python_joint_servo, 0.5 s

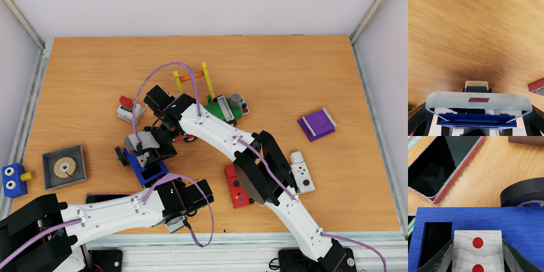R joints 46 145 125 -57 -45 -67, 276 160 58, -41 60 -69, 86 51 -6, 36. L joints -65 96 53 -49 -30 85, 187 110 48, 44 24 -87, -49 87 -1, 76. Camera 0 -3 863, 40 -1 -92, -1 -100 1
right.servo_j([0.799, 2.527, 2.175, -0.987, -0.786, -1.168])
right.gripper.move(0.036)
left.servo_j([-1.133, 1.670, 0.924, -0.861, -0.520, 1.489])
left.gripper.move(0.076)

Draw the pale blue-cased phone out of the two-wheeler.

right.servo_j([0.792, 2.536, 2.183, -0.928, -0.765, -1.142])
right.gripper.move(0.021)
left.servo_j([-1.324, 1.719, 1.007, -0.993, -0.466, 1.280])
left.gripper.move(0.061)
